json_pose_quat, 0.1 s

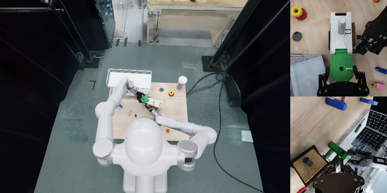R 425 0 108, 64 44 -63, 23 67 71, 11. L 501 41 109, -14 -48 -87, -96 28 0, 67. Camera -17 -4 1415, 38 2 -92, 3 -100 -1
{"right": {"position": [0.425, 0.000, 0.108], "rotation": [0.277, 0.237, 0.871, 0.331], "gripper": 0.011}, "left": {"position": [0.501, 0.041, 0.109], "rotation": [0.207, 0.581, -0.772, 0.154], "gripper": 0.067}}

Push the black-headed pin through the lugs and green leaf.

{"right": {"position": [0.426, 0.000, 0.108], "gripper": 0.023}, "left": {"position": [0.501, 0.041, 0.110], "gripper": 0.066}}
